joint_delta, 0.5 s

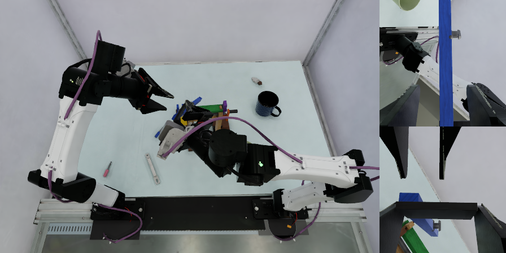R joints 85 74 80 -7 44 -46, 162 43 430, 76 65 0, 45 -51 73, 56. L joints -22 84 114 -80 28 -68, 231 94 394, 34 -66 -67, 42 -52 74, 38. Camera -185 7 961, 50 2 -87, 0 -100 -3

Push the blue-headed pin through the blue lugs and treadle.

R500500500500500500460 L524421223738455714506
